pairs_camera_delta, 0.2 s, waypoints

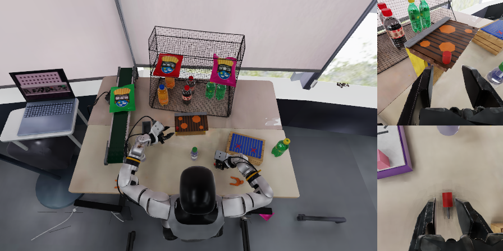R 156 212 1162, -54 30 79, 29 -81 51, 24. L -94 26 1097, 75 -31 59, 60 69 -40, 37. Camera 1126, 2 -51 -86

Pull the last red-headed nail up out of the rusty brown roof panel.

R: position x=+1 y=-7 z=-2 rotation rx=+1.1 ry=-0.3 rz=-0.5 grip=+2 | L: position x=+0 y=+0 z=+0 rotation rx=+0.0 ry=+0.0 rz=+0.0
